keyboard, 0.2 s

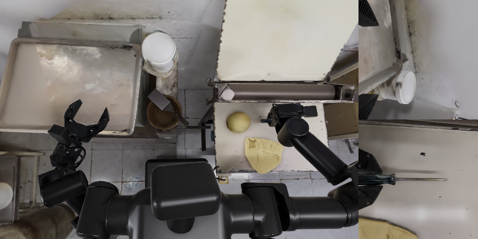R 489 1001 177, 16 99 0, 3 0 -100, 21. L -316 771 209, 27 28 92, 96 1 -29, 103. Camera 1068, 2 98 18, 100 -2 0

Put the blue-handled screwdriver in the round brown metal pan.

R> r1 x21
